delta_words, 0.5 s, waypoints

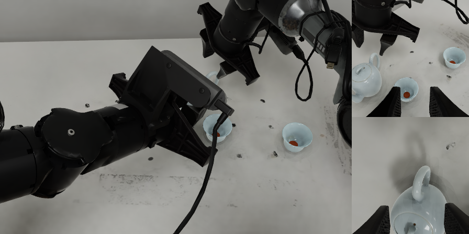R 72 528 504, -19 95 24, 50 30 -81, 44. L 17 412 314, 58 52 63, 72 6 -70, 24. Camera 647, -1 81 58, 100 1 0

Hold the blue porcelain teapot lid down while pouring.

R right 10 up 31 near 10 tipnear 1 open 1
